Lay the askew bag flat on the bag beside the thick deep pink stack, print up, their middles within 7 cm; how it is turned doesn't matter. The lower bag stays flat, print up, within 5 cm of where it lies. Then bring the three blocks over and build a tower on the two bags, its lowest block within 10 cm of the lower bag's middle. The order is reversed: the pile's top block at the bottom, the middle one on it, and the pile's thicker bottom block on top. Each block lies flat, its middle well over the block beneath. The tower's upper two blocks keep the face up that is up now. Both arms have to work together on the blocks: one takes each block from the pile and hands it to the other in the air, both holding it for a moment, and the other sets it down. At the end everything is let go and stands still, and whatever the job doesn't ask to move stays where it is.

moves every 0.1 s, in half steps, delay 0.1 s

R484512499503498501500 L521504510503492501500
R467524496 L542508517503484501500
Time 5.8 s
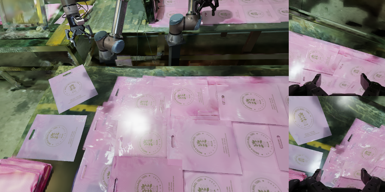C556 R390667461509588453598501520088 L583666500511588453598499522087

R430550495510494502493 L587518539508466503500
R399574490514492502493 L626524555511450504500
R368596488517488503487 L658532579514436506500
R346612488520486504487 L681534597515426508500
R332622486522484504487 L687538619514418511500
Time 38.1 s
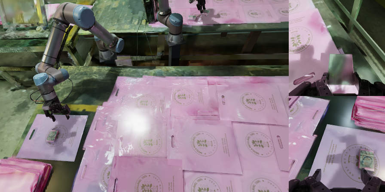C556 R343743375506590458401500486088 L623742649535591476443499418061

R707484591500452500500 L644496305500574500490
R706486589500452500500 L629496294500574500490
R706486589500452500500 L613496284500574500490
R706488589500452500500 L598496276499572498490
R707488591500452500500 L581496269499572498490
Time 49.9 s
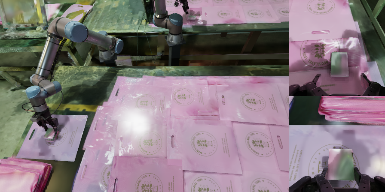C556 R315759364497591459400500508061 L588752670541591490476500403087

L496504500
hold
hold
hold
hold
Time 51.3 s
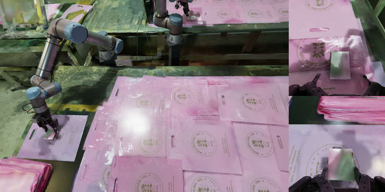C556 R314761363496591458400500508061 L590758670541591490477500403087

R501522502 L526552494
R501516502500500500527 L517536494499500498460
R502512504500500500527 L510522497499500498460
R502508504500500500527 L505512497500500500460
R502506504500500500527 L504504498
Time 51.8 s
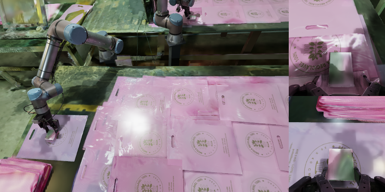C556 R314764363496591458400500508066 L594766669541591490477500403075

R502504504500500500522 L502500499500500500460
R501504502500500500507 L500500500500500500460
L497494499500500500460
L498494501500500500460
L498496501500500500460
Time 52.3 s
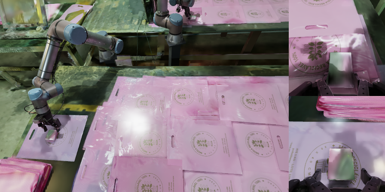C556 R315764364496591458400500508088 L594766669541591490477500403057

L500496500
hold
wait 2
R500478500 L501474502
R500458500 L501450502
R514418506500498500500 L507400496500506500490
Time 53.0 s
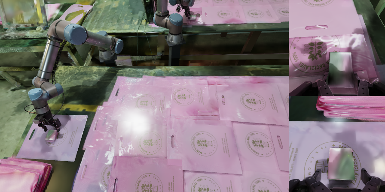C556 R315764364496591458400500508088 L593764669541591490477500403057

R527378509500496500500 L513358494500510500490
R570370528500486500500 L560358468500528500490
R611372543500476500500 L604370443500542500490
R649390561500466500500 L646408411500554500490
R673408572500460500500 L674442388500564500490
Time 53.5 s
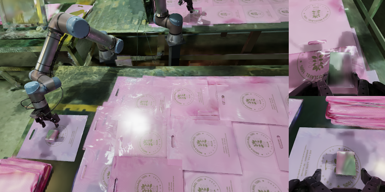C556 R321749367499591458400500503088 L600747666540591486467500405057

R688432580500456500500 L683468366500568500490
R697452585500454500500 L684484349500570500490
R702468586500454500500 L675494332500572500490
R705478587498454501500 L664498319498572501490
R706484589498452501500 L648500305498572501490
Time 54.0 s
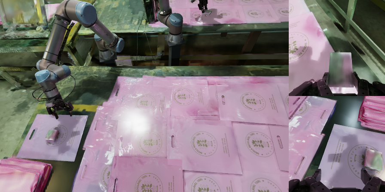C556 R349740378508591459402500481088 L626741646533591474437500422057

R706486589498452501500 L636500295500572500490
R706488589500452500500 L619502283500572500490
R706488589500452500500 L604502275500574500490
R706488589500452500500 L585502269500574500490
R706490589499452498500 L572500265500574500490
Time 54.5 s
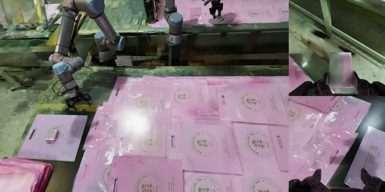C556 R380738391518591462409500458088 L647741616520591463413500451057

R706490589499452498500 L551500259498572501490
R706490589499452498500 L536500256498572501490
R704490590500452500500 L517502254498572501490
R705490592500452500500 L501502253500572500490
R705490592500454500500 L483502253500574500490
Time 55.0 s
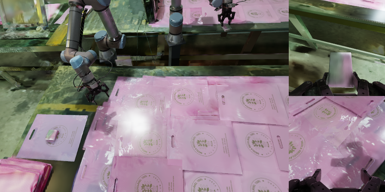C556 R410737404527591468423500437088 L655741580505591458401500487057

R705490592500454500500 L468502254500574500490
R705490592500454500500 L449502257500574500490
R705490592500452500500 L436502261500572500490
R705490592500452500500 L416500267500572500490
R705490592500452500500 L404500273500572500490
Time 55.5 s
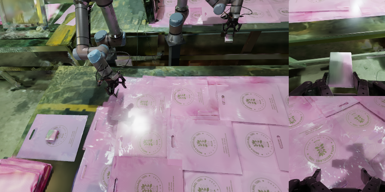C556 R444736418535591476442501418088 L649741540488591460404500529057

R705488592498452501500 L387500279500572500490
R704486590498452501500 L375502287500574500490
R704490590500452500500 L362502296500574500490
R704490590500452500500 L350502304500574500490
R704490590500452500500 L336502316501572502490
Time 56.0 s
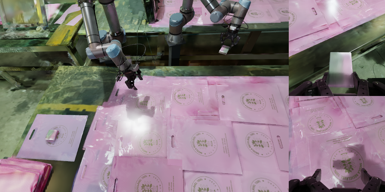C556 R472734431539591484462500407088 L634741510475591466419500559057

R704490590500452500500 L326502323501572502490
R704490590499452498500 L315502336501572502490
R704490590499452498500 L305502347500572500490
R705490592499452498500 L296502361500574500490
R705490592500454500500 L288502372500574500490
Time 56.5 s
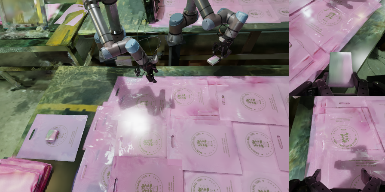C556 R502733444542591495486500401088 L608741484464591478447500585057

R696492587500458500500 L280502387500572500490
R684492582500464500500 L274502398500570500490
R651494569500474500500 L278502415500556500490
R622494555500484500500 L283502428501544502490
R581496537500490500500 L317502447501528502490
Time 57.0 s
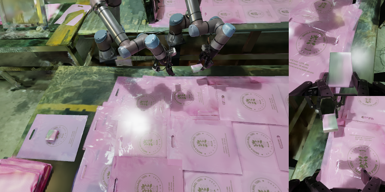C556 R530732456542591503507500400088 L575741467459591492480500598057

R549496522 L348502460501518502490
R527498513 L398502475500510500490
R514498506 L436502485
R508498503 L465502493
R504498503 L483504497
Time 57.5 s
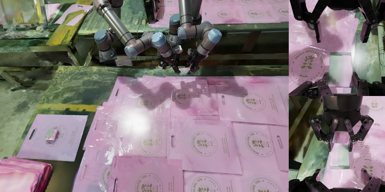C556 R538732459542591505510501400088 L555740461458591496490500600057

L493504499
L498504501
hold
hold
hold
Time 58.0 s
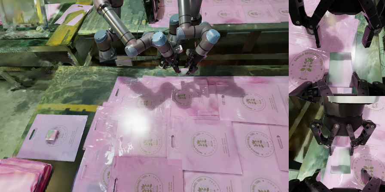C556 R539732460542591505510500400088 L553741461458591496491500600057

hold
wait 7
R506514499
R513528498
R522548500
R530568503
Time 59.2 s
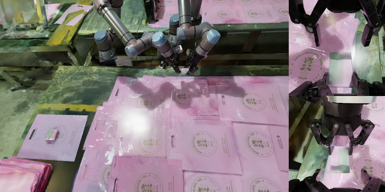C556 R539732459542591504510500400088 L553741461458591496491500600057

R530568503
R529564504
R520546504500500500460
R513530503500500500460
R508518503500500500460
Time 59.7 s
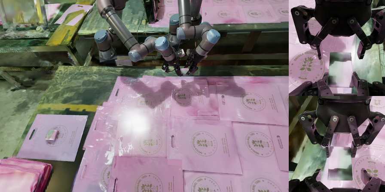C556 R543741460542591504510500400088 L553741461458591496491500600057

R504510503
R503506501500500500460
R501504502500500500460
R500504500500500500460
R500502500500500500460
